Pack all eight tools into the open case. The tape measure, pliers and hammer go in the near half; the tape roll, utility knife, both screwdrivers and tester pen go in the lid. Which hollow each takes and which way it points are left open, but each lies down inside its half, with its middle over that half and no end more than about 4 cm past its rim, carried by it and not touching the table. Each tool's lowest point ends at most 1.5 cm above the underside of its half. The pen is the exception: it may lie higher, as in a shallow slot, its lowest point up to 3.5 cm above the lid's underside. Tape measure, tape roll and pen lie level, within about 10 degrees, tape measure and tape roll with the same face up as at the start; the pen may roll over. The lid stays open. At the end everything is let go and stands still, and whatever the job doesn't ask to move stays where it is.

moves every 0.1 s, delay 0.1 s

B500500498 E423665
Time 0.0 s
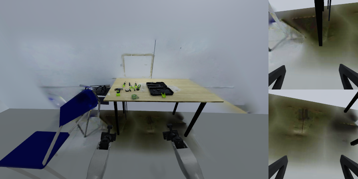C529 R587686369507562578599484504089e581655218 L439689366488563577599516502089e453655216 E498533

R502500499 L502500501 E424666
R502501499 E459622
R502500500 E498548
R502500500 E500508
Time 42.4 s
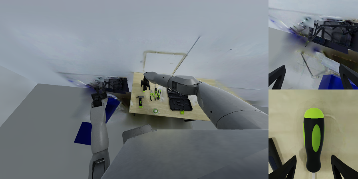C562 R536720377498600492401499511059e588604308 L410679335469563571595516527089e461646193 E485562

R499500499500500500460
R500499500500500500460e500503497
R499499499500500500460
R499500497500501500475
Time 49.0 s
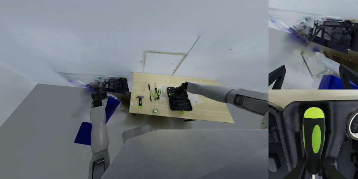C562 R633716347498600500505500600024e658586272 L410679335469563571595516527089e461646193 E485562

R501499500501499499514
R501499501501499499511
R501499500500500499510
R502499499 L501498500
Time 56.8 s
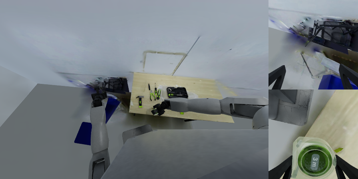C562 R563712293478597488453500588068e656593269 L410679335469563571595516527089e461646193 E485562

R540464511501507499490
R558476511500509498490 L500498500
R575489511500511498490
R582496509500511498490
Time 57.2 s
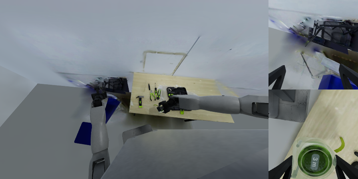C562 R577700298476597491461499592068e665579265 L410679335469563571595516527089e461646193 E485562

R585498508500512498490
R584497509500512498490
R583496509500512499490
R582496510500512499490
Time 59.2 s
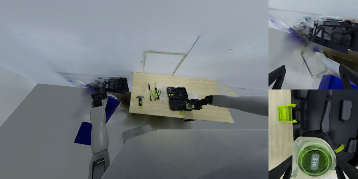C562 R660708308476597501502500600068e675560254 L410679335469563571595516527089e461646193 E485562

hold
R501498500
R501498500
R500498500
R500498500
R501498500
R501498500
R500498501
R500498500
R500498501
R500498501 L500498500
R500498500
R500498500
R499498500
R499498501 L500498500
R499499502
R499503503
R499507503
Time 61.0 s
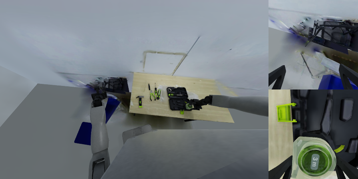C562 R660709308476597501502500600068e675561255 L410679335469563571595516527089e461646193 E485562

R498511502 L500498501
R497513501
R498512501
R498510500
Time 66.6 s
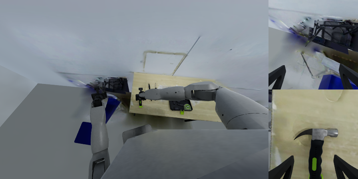C562 R520706332498596528600501503067e616605298 L410679335469563571595516527089e461646193 E485562

R502499500
R502498501
R502498501
R502498501
R501498501
R501498500
R501498500
R501498501
R501498501
R501498501
R501499500
R501500499
R502505499500501500500
R502511498
R501517498
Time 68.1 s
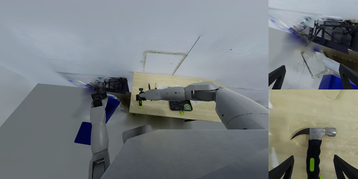C562 R521708332499596528600500502067e616606297 L410679335469563571595516527089e461646193 E485562

R499519497e493514489
R497519497e492516488
R497521494
R499520493
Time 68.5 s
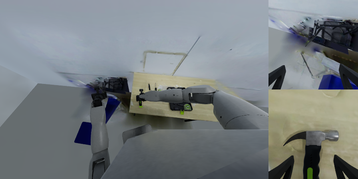C562 R522715332500596528600500501067e614610294 L410679335469563571595516527089e461646193 E485562

R498515497
R497508499
R497503499
R497500499499500500460
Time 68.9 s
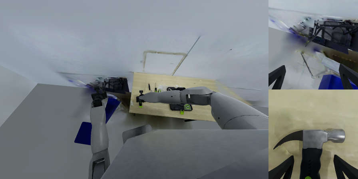C562 R522721332500596528600500501067e612612293 L410679335469563571595516527089e461646193 E485562

R498499499499500500460
R498499499500499500460
R499499498500499500465
R498498499500500500465
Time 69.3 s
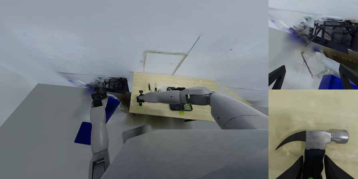C562 R522721332500596528600500501035e611612293 L410679335469563571595516527089e461646193 E485562

R499498499500500500465
R499496498
R499493498
R499480499
R498468499e512491501
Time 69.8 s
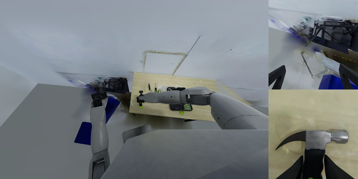C562 R522721330500596527600499502035e612612293 L410679335469563571595516527089e461646193 E485562

R503456503500497501490e521482504
R508450506501495501490
R531458502500489500490
R549465501500483500490
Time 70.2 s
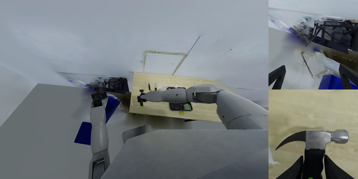C562 R524708328499597526600499507035e620606294 L410679335469563571595516527089e461646193 E485562

R568476498500476501490e567460479
R585487492500472499490e573459467
R594493486499469499490e574457459
R600495480498466498490e573452454
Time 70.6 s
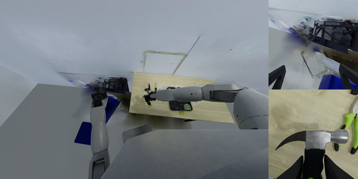C562 R542702328491596525595500532035e637594291 L410679335469563571595516527089e461646193 E485562

R608494479498463498490e571448451
R616494479498461497490e568443448
R623494477498460496490e563441446
R629495474497458494490e558440446
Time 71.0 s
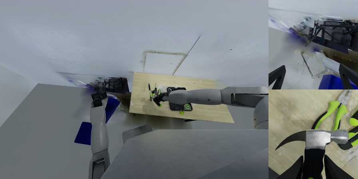C562 R564702324482596521580502560035e654584280 L410679335469563571595516527089e461646193 E485562

R632495471497457494490e551441447
R635495472497457493490e544443450
R631496474497459493490e536449455
R624497475498461493490e528456461
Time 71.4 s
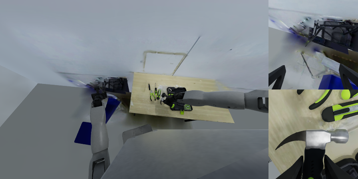C562 R593702318477597512551501586035e667571268 L410679335469563571595516527089e461646193 E485562

R600500479498470494490e519468472
R575504483498479495490e511480482
R536505493499493497490
R503506499
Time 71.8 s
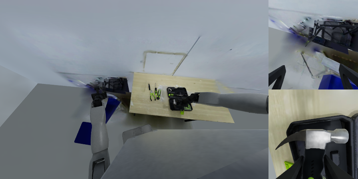C562 R628704312482598504520500598035e673561259 L410679335469563571595516527089e461646193 E485562

R486505503500499503490
R489506504
R497506503
R500506503
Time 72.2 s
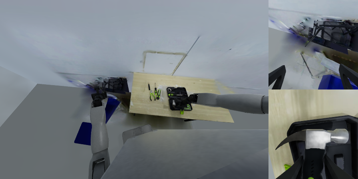C562 R625707311480598503518501598035e672564260 L410679335469563571595516527089e461646193 E485562

R500505502
R498504502
R496502501
R496500501
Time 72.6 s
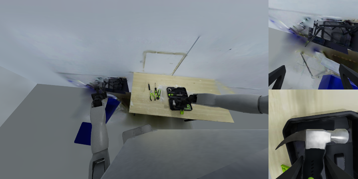C562 R626709311481598503518501598035e672565260 L410679335469563571595516527089e461646193 E485562

R497499502
R498498502
R498498502
R498497502
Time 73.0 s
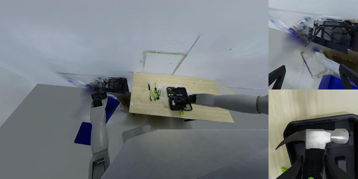C562 R625710311480598503518501598035e671567261 L410679335469563571595516527089e461646193 E485562

R498497501
R498497502
R499497502
R499497502
R499497502
R499497502
R498497502
R499498502
R499498502
R498499503
R497500503501501500490
R497505504
R498511503500502500490
R497514501
R497514500
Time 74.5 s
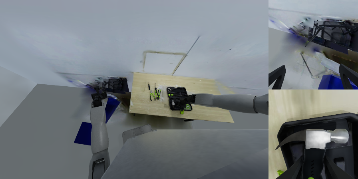C562 R626714313481598504521500598035e670569262 L410679335469563571595516527089e461646193 E485562

R498509499
R497505500
R498500501501500501514e500503496
R499499501501500501511e500502495
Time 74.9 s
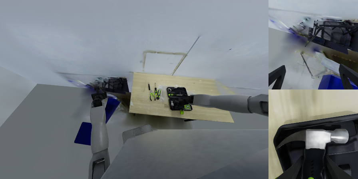C562 R624717313480598504521501598035e669571263 L410679335469563571595516527089e461646193 E485562

R500500498500500500510
R504503491
R502501494
R501500497
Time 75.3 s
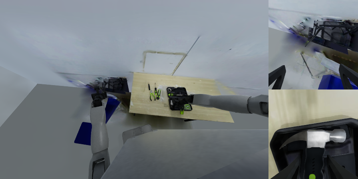C562 R623716314479598505521499598044e669572262 L410679335469563571595516527089e461646193 E485562

R501499498
R502499498
R502500498
R502500498
R501499498
R501499498
R501499498
R502500498
R502500498
R501499498
R501499498
R501497498
R501494498
R501482499
R501471499
R498463505500503500500
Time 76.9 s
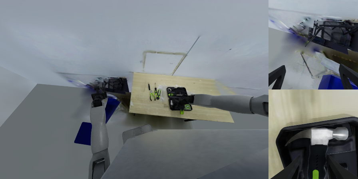C562 R623713312479598504521501598044e670570261 L410679335469563571595516527089e461646193 E485562

R496461513501506500500
R481470527501517502500
R468481537502526504500
R455492548503533505500
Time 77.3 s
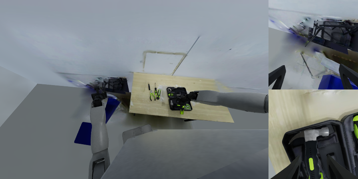C562 R621701319480598508538500593044e672564260 L410679335469563571595516527089e461646193 E485562

R446498551503536506500
R443501551503536506500
R460502530502522504500
R461502531502523503500
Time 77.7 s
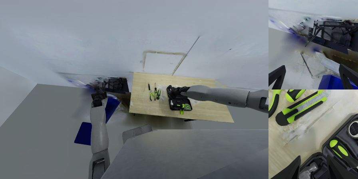C562 R603699340481595524577499564044e666574267 L410679335469563571595516527089e461646193 E485562

R462502539503531502500
R468501530502522502500
R457501528502519504500
R473501520501516502500
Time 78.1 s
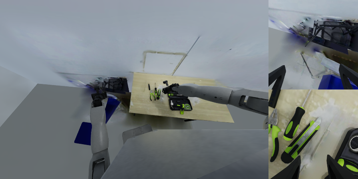C562 R591699353489594533594499534044e658585272 L410679335469563571595516527089e461646193 E485562

R472502529503520501500
R475501519502514502500
R467502528503520502500
R470503525503519501496
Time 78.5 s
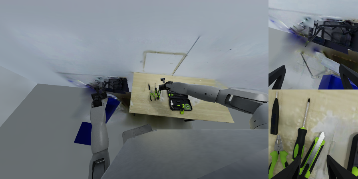C562 R583700362498593537600499510044e650594277 L410679335469563571595516527089e461646193 E485562

R473505524503517501500e468527511
R476507511501507502500
R489508501
R501510498
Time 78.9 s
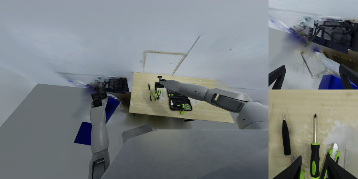C562 R573701371503591541600500492041e641602280 L410679335469563571595516527089e461646193 E485562

R504510498
R500509498
R497508498
R496507498
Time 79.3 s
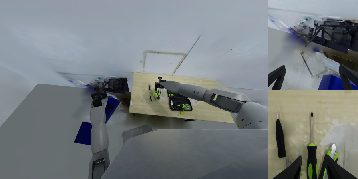C562 R576704371504591540600499491041e640603280 L410679335469563571595516527089e461646193 E485562

R497506498
R498504498
R499502498e499496503
R498501498e500495504
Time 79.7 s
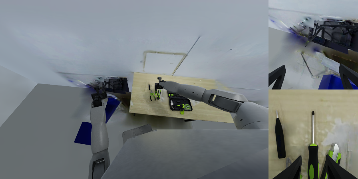C562 R575706370504591540600499491041e639604280 L410679335469563571595516527089e461646193 E485562

hold
R500496504
R500496504
R500497502
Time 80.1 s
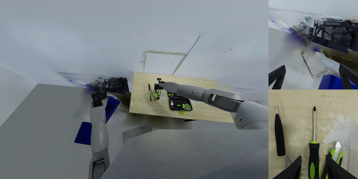C562 R574708369504592540600499492041e639604281 L410679335469563571595516527089e461646193 E485562

R500498501
R500498501
R500498501
R500498501
R500498501
R500498500
R500498500
R500498500
R499498500
R500499501
R501500503
R501504504
R501508504
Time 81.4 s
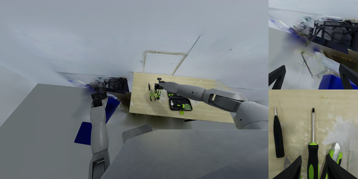C562 R576708370504592540600499492041e638604281 L410679335469563571595516527089e461646193 E485562

R498514501
R496517499
R496520497
R497520497
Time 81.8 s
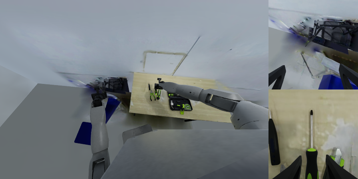C562 R576713372504591540600500491041e636606282 L410679335469563571595516527089e461646193 E485562

R497518497
R497515497
R497509497
R498505498
